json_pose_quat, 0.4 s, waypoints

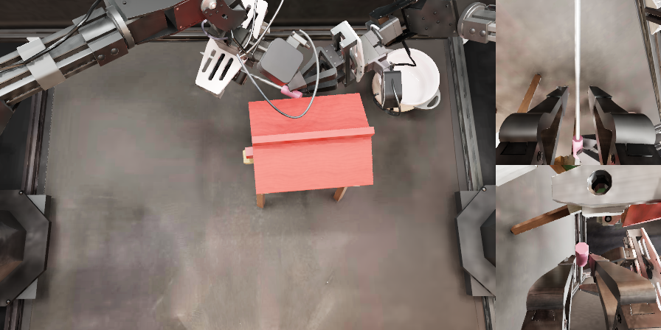R 250 -76 138, -48 84 -24, -3 26 96, 12. L 290 7 125, 2 -26 -97, 86 -49 15, 20. Camera 4 -1 705, 20 1 -98, -1 -100 -1
{"right": {"position": [0.250, -0.076, 0.138], "rotation": [0.190, 0.161, -0.772, -0.585], "gripper": 0.012}, "left": {"position": [0.290, 0.007, 0.125], "rotation": [0.118, 0.861, 0.491, -0.056], "gripper": 0.020}}

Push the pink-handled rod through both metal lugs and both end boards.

{"right": {"rotation": [0.191, 0.158, -0.772, -0.585], "gripper": 0.000}, "left": {"position": [0.290, 0.011, 0.140], "rotation": [0.119, 0.863, 0.488, -0.055], "gripper": 0.021}}
